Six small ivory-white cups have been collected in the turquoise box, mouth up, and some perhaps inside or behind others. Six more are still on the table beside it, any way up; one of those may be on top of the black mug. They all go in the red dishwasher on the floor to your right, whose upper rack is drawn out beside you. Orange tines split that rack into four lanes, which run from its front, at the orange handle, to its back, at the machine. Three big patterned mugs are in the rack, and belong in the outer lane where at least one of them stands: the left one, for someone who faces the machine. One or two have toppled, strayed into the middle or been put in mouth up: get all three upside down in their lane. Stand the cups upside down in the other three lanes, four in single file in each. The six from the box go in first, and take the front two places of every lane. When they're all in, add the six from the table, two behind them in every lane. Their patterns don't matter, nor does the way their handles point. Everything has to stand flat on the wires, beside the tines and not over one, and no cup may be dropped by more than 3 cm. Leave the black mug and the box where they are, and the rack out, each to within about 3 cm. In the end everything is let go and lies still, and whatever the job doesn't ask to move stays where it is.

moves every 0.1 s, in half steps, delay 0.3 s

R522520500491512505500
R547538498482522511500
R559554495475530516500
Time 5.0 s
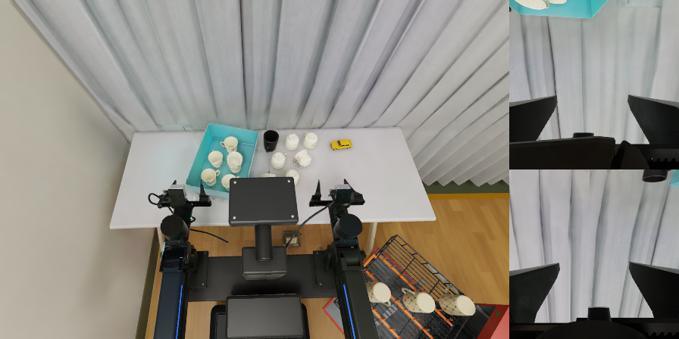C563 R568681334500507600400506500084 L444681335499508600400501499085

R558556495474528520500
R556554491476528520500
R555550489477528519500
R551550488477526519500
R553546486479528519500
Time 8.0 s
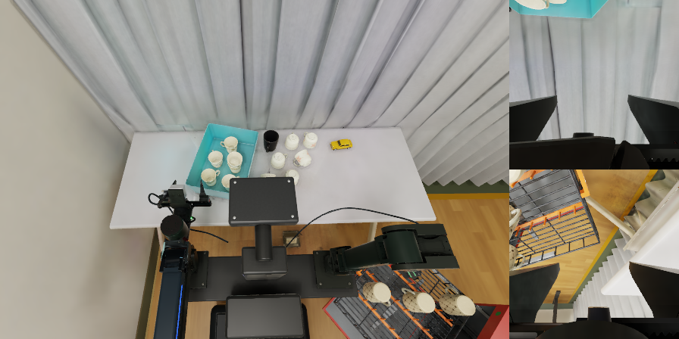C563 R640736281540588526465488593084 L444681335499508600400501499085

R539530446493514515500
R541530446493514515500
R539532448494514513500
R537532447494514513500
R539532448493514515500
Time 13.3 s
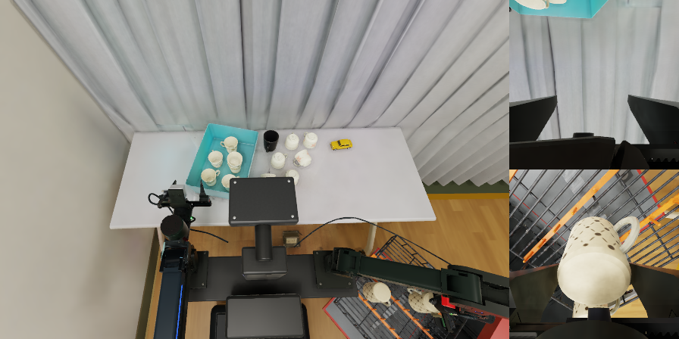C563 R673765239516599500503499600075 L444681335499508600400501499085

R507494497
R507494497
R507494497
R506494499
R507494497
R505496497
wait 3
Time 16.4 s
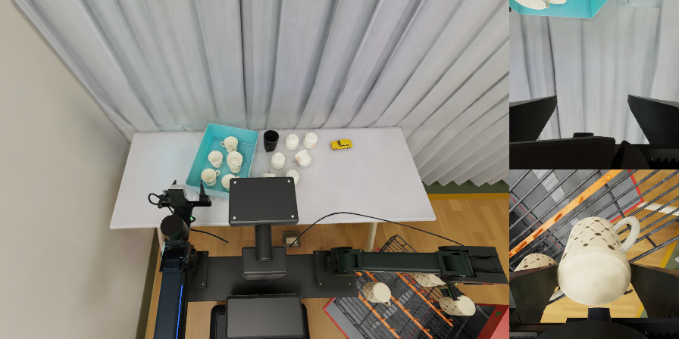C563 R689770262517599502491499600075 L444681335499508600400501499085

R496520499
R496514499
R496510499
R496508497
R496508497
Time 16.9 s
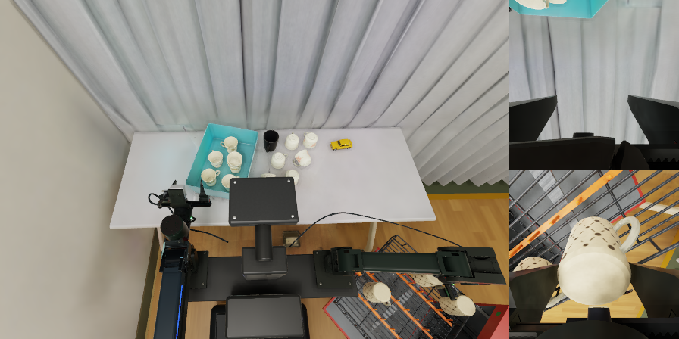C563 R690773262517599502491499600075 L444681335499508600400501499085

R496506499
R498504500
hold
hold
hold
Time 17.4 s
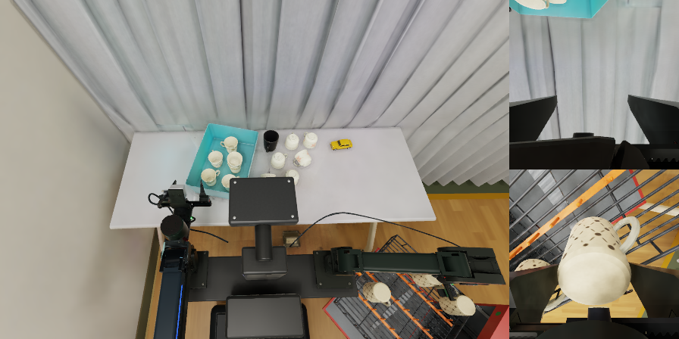C563 R689774262517599502491499600075 L444681335499508600400501499085

hold
R498502500500500502514
R498502500500500502510
R496476499500500502508
R492452501
R494430501
R492424501
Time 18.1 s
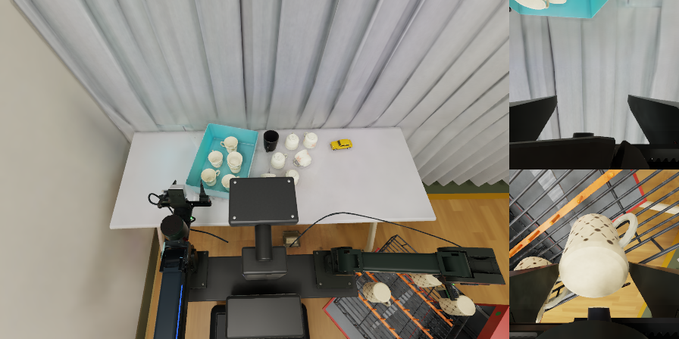C563 R690773262517599502491499600083 L444681335499508600400501499085

R472446497
R458466495499502508500
R437492488500504510500
R426504482500506510500
R424510480500508510500
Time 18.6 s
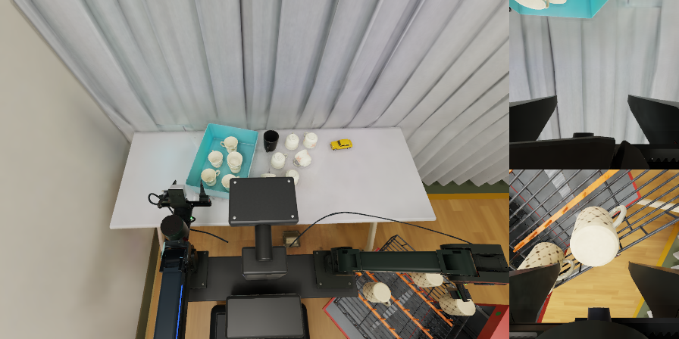C563 R688758262517599502492499600083 L444681335499508600400501499085

R426504480499508508500
R428496482499506506500
R428494480499506506500
R428496480499506506500
R426500482499506506500
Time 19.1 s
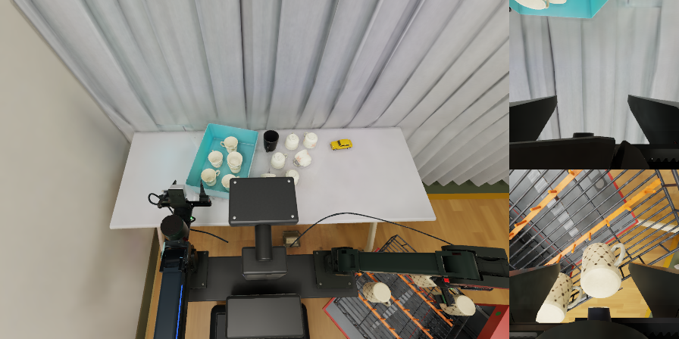C563 R669758258509600501497499600083 L444681335499508600400501499085

R426500482501504506500
R426500480501504506500
R430500483499504506500
R437500486499504506500
R459500491
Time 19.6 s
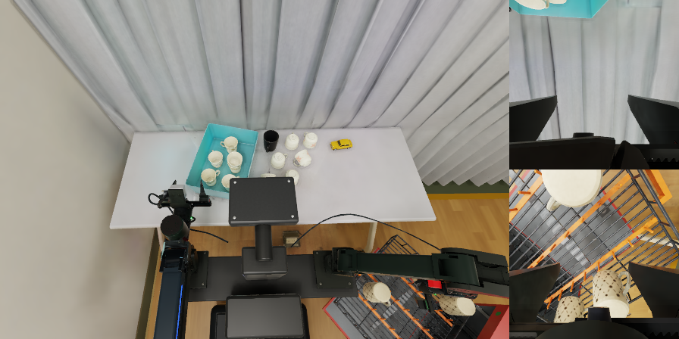C563 R652757253504600501503499600083 L444681335499508600400501499085

R465498492499502504500
R464498494
R462498494
R468500495499500504500
R476500496
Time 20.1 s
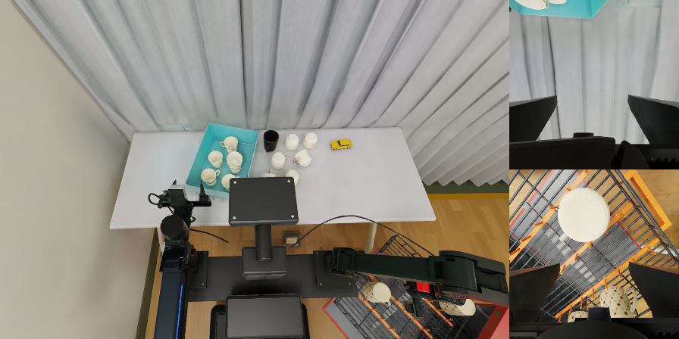C563 R641757250502600501507499600083 L444681335499508600400501499085

R478500496
R478498496502500502500
R478498496
R478500498501500504500
R482500501
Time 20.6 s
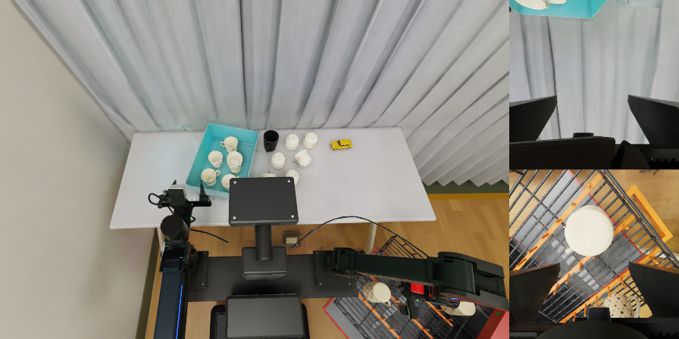C563 R637757249500600500508500600083 L444681335499508600400501499085

R486500502
R489500502
R491500503
R491500503
R491500503
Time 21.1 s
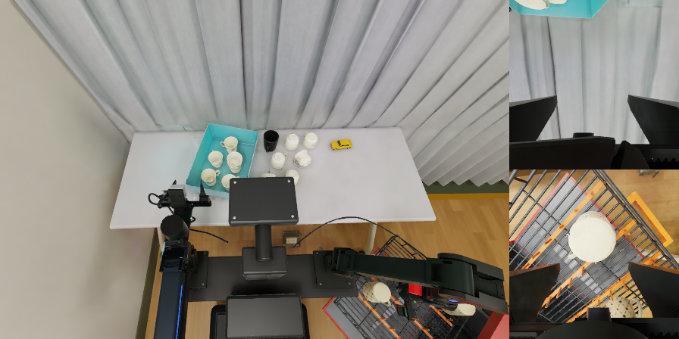C563 R635757248500600501508499600083 L444681335499508600400501499085

R494498501
R496498501
hold
hold
hold
hold
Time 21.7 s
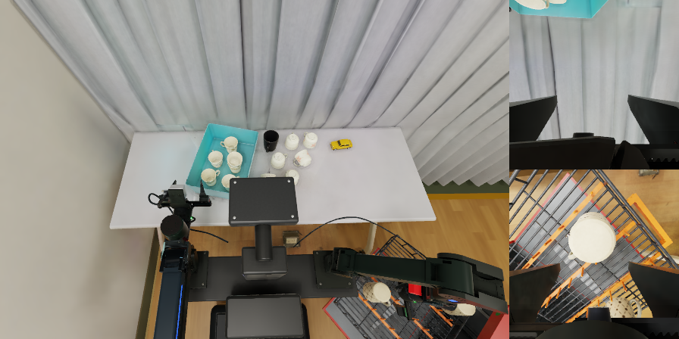C563 R634757248499600501508499600083 L444681335499508600400501499085

R490528500
R480558499
R480564499
R494564497
R507568497
R507546497
R509526495
R509522495
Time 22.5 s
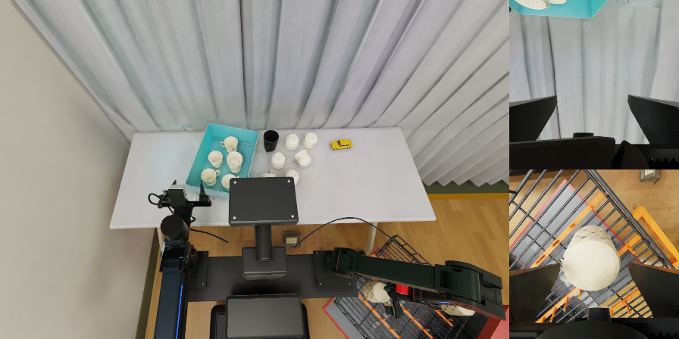C563 R629771249497600501508499600083 L444681335499508600400501499085

R502518498
R500508500
R502502498498500498460
R502502498500500500460
R502502500500500500460
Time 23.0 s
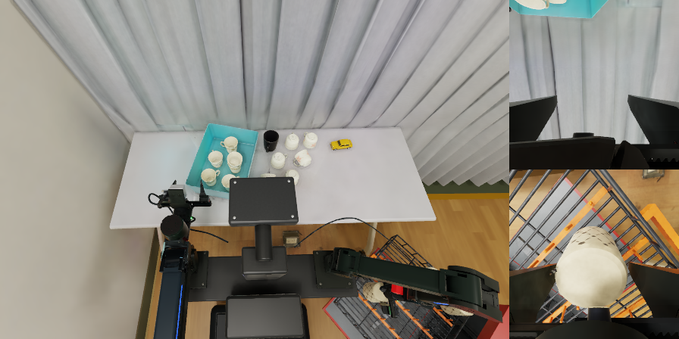C563 R630776249499600501508499600083 L444681335499508600400501499085

R502502502500500500460
R500502502500502498460
R500456500
R502412500
R504428501
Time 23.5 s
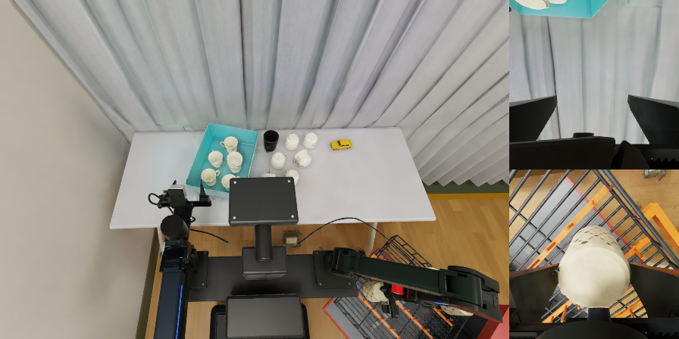C563 R630776248499600500508500600075 L444681335499508600400501499085

R502474502
R491498507
R495498505
hold
hold
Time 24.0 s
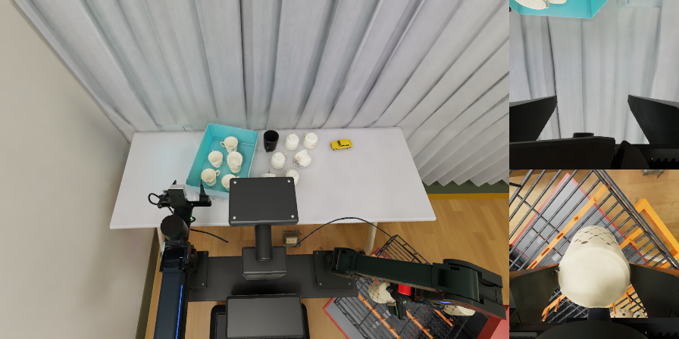C563 R631765248500600500508500600075 L444681335499508600400501499085

hold
hold
hold
hold
R509478506500496500490 L505506505494502501500
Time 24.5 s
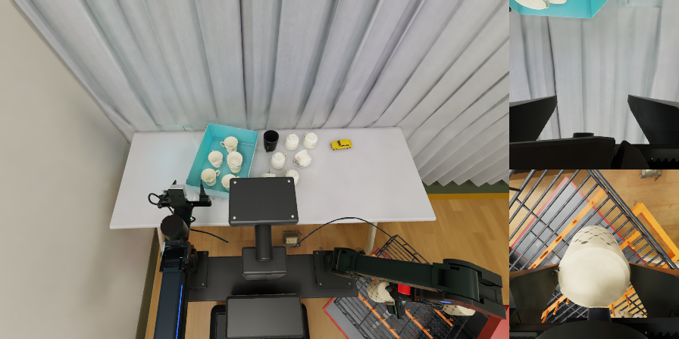C563 R630765248499600501509500600075 L444681335499508600400501499085

R516458513 L510512512487504504500
R536468528502490502490 L519516521481506507500
R548486542501486504490 L522518526478506509500
R545498546501484504490 L522516526480506509500
R541496549501486504490 L522518528478506509500
R541494549501486504490 L525520532476506508500
R541492547500486502490 L523520530476506508500
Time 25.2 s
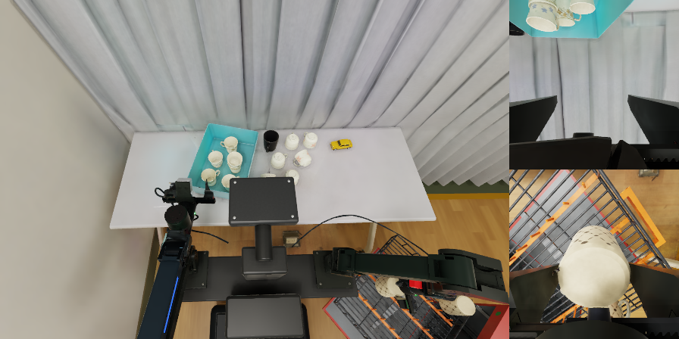C563 R640759256499600501499499600075 L449687339504525597400497505085

R543492547500486500490 L525522530476506508500
R543492547500484502490 L527526533476506510500
R547496550500482502490 L529530535474506510500
R546500552500482500490 L527530535472506510500
R546498552500484502490 L529532533472506512500
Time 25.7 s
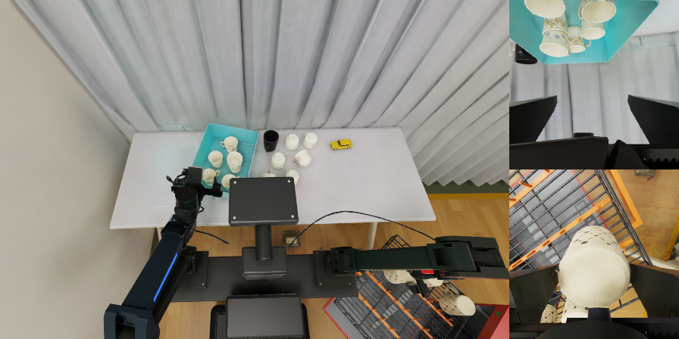C563 R653756269499600501484499599075 L456694347507548587401492513085

R549494550500484502490 L529536531472506512500
R551492549500484500490 L527536531472506512496
R549494548498482500490 L527534531472506510496
R531520533498486502490 L526532528474506510500
R517544517498492502490 L522532524476506508500
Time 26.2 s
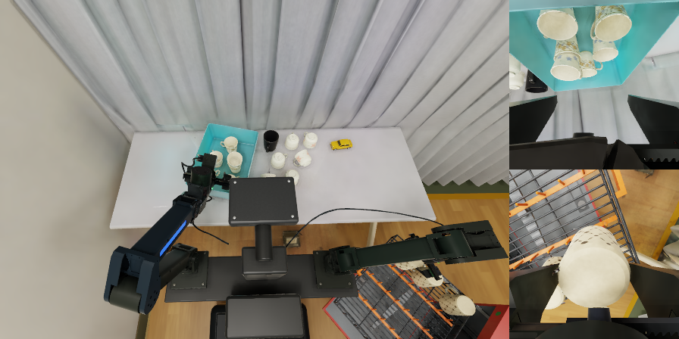C563 R666755282500600501471499596075 L463702356507567574403488520083

R504560501 L523532522478506509500
R505556497 L521530518480506509500
R511546498 L518526515483506507500
R512528498 L509516508487504506500
R511524498 L509514506489502504500
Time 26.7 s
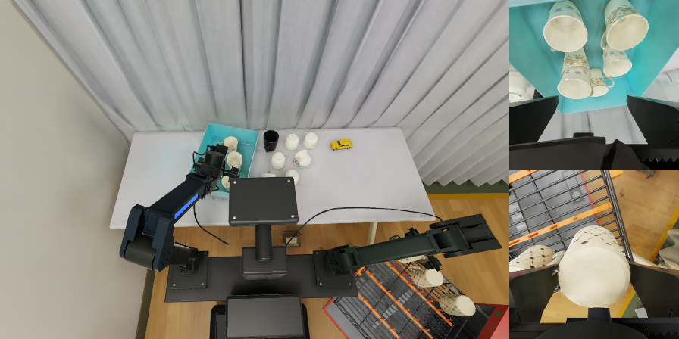C563 R667764286497600500467499594075 L469708362506579562405486527082

R509524495 L513516504491502505500
R507526497 L512516504491502505500
R505522495 L508514503491502505500
R505520495 L505512505493500503500
R507518495 L506512503493500503500
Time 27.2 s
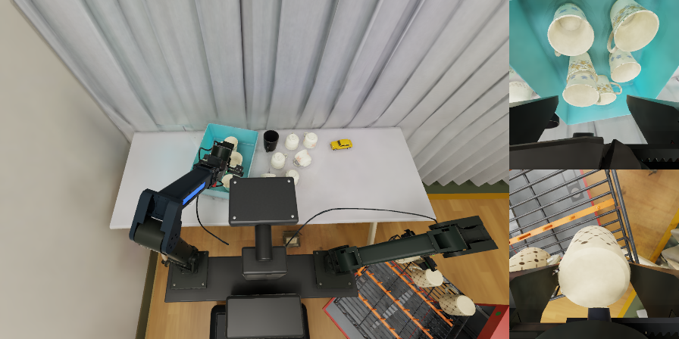C563 R668770286498600500467499594075 L471711364504583556406485530082

R505518495 L508512503493500505500
R505516495 L506512503493500505500
R505512495 L502510500
R505508495 L498508498
R505504495 L500506498
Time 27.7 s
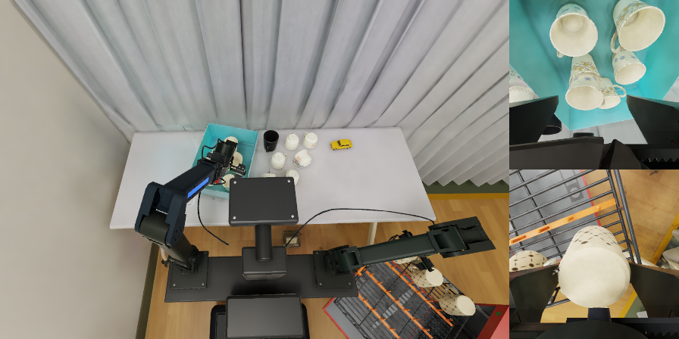C563 R668773286498600500466499594075 L473712366503585552407484532082

R505504495 L500506498
R505504495 L500506498
R505504495 L498504498
R503504496
hold
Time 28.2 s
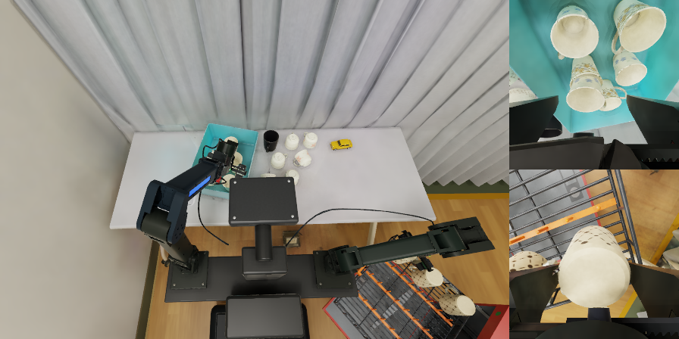C563 R668774286498600501466499594075 L473713365502586551407484532082

hold
hold
hold
hold
hold
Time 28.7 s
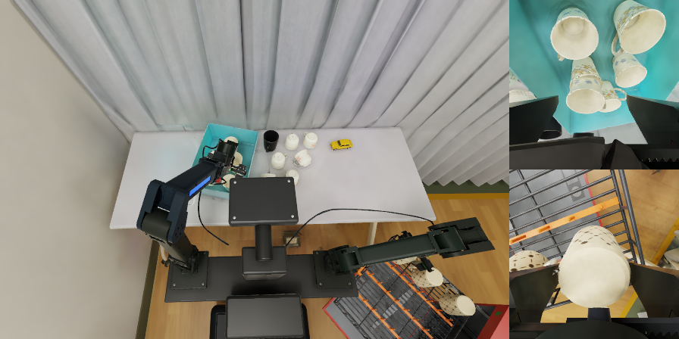C563 R669774286499600500466500594075 L473713365502586551407483532082

R500500500500500500514 L506500525498502498500
R498500500500500500510 L512500551499502496500
R498470500500500500508 L529504561
R496442499 L539508559500502500500
R498450500 L531508535
R492456501 L512526516
R482452499499500506500 L498544512
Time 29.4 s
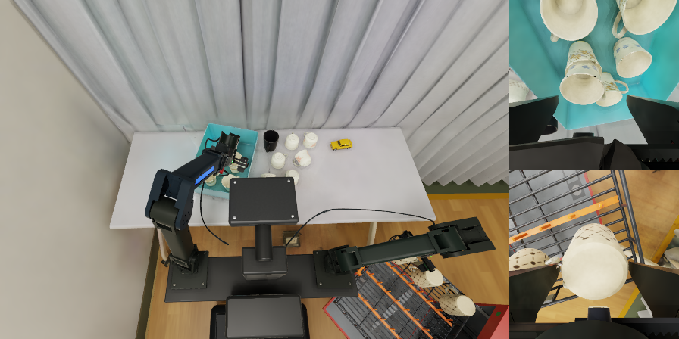C563 R670769286500600500466500594083 L478714376503586551407485532082

R468442511501500508500 L500546514
R454442523500502512500 L500538512
R458468520500502512500 L500518510
R454476521500504514500 L499514506
R447474524500506514500 L499516506
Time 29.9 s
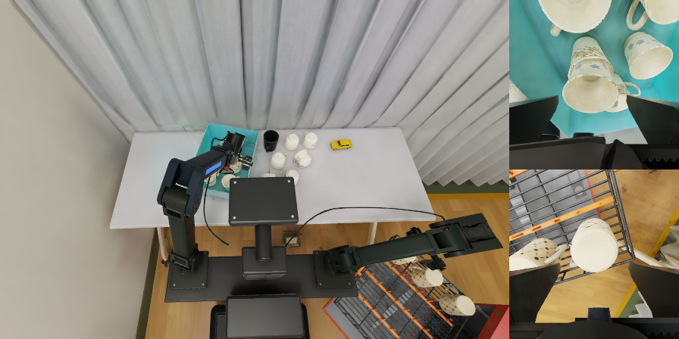C563 R666755288497600500466500594083 L479722380503586550407484532082

R436464534499506516500 L499514506
R433464538499506518500 L498508502
R429468535499506520500 L498502502500500500460
R426468533499506520500 L498502502500500500460
R426468533497506520500 L498502502500500500460
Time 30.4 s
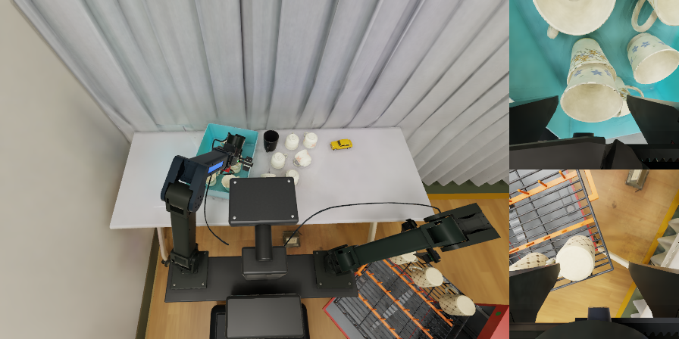C563 R657749293489599498468498595083 L480724380503586550407484532082

R428466533497508520500 L498502502502500500460
R434472530497508518500 L500472502500500500460
R441476525497506516500 L500442502500500498460
R452480519498506512500 L502430502
R446474524498506514500 L519434509503496484490
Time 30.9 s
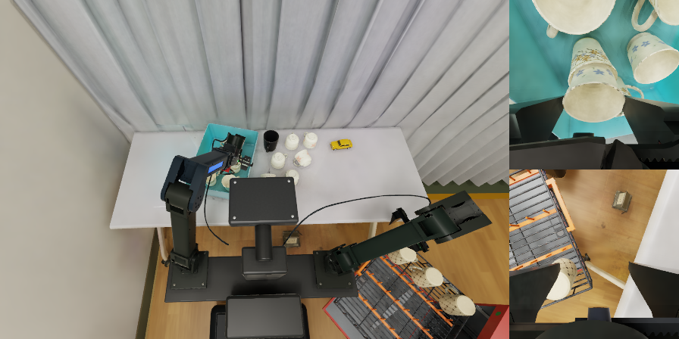C563 R643741301477597497471496596083 L479724380503587550407485532066

R438468532497506516500 L533448511501492472490
R429466539499506520500 L542458515500490464490
R429464537499508520500 L543462519500490464490
R429464535497508520500 L543466519498490463490
R429464535497508518500 L543472519498490461490
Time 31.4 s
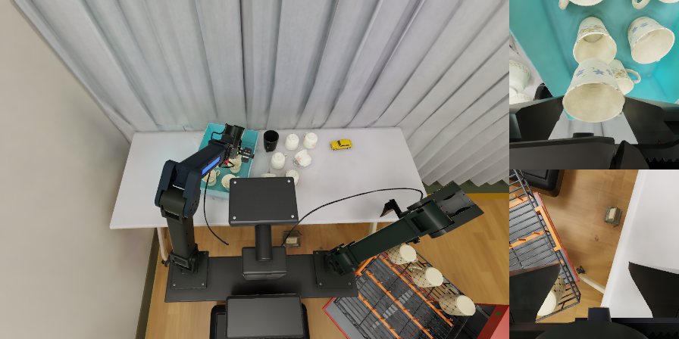C563 R632735309469595496473495596083 L483711383511585551404497527066

R429464537497508520500 L542478515496490461490
R431464537497508520500 L544476517496492461490
R433464536495508519500 L545476520498492461490
R435462538495508517500 L543478519498492461490
R433462536495508517500 L542484517496492461490
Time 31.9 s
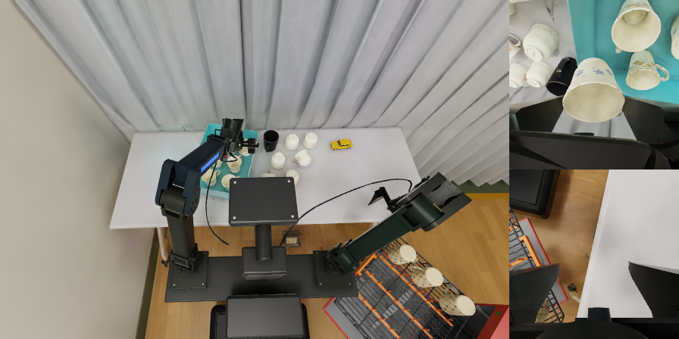C563 R617727318457590497477493597083 L492706386531581550405524519066

R431462535495508517500 L542486515496492461490
R434462532495508517500 L541492511496492463490
R436464530495506517500 L539498506496492465490
R437464526495506517500 L536504502494492465490
R437466526493506517500 L536506500494492465490
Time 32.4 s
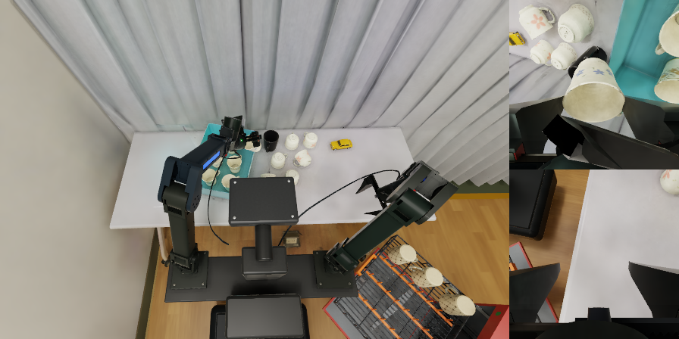C563 R602719329447585497482492598083 L501705389549571550416553508066

R437464526493506517500 L535504496494494465490
R437464526493506517500 L534502491494494465490
R437464526493506517500 L534494489494496465490
R437464526493506515500 L534488487494498465490
R435462528493508517500 L535480485494502465490
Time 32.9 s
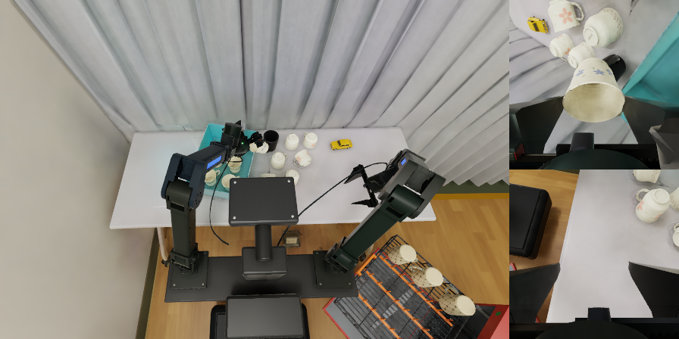C563 R590713335439579496484492598083 L507709388561562549429571498066

R434460532493508517500 L533474483492504462490
R436460532493508517500 L531468481490504462490
R436460532493508517500 L532466479490506462490
R436458532491508519500 L528464478488506464490
R438458534491508519500 L526462476488508464490
